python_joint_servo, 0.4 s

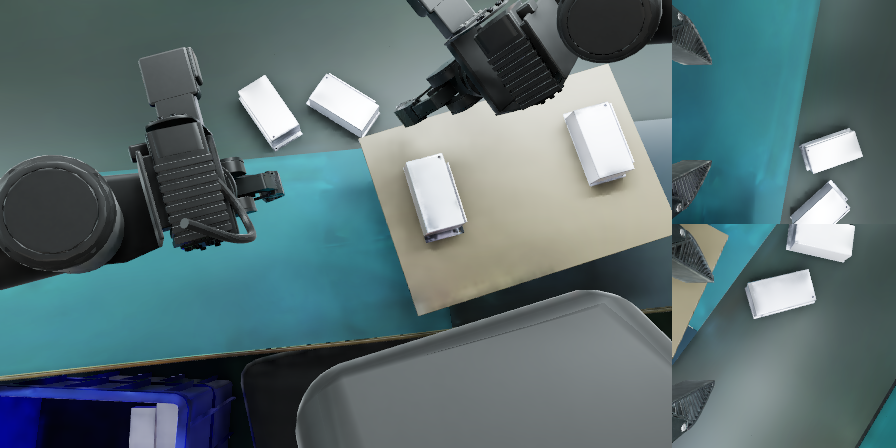R joints 70 -134 -51 -114 -128 30 -36, 438 -146 141, 29 14 -95, 49 -87 2, 85. L joints -105 56 -116 -140 160 0 75, 322 140 209, 18 1 -98, 7 -100 0, 85. Camera 148 47 867, 18 -4 -98, -21 -98 0
right.servo_j([1.228, -2.336, -0.890, -1.981, -2.241, 0.525, -0.627])
right.gripper.move(0.085)
left.servo_j([-1.839, 0.977, -2.033, -2.442, 2.797, 0.004, 1.303])
left.gripper.move(0.085)

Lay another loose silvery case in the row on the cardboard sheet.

right.servo_j([1.270, -2.534, -0.926, -1.796, -2.250, 0.576, -0.531])
right.gripper.move(0.086)
left.servo_j([-1.915, 1.194, -2.062, -2.407, 2.777, 0.254, 1.289])
left.gripper.move(0.086)
